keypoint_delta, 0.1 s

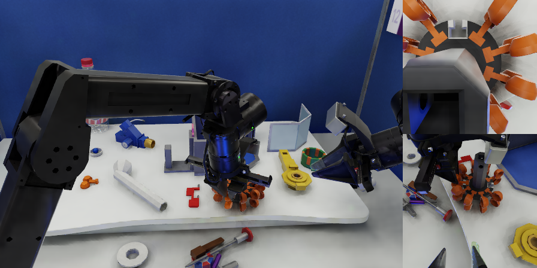R 215 332 473, -76 57 30, 37 0 93, 20. L 57 425 514, 13 96 23, 88 -1 -47, 11. Camera 465, 0 48 88, 100 0 0

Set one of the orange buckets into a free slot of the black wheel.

R500500500498500495501500504 L487500508495500498517500494
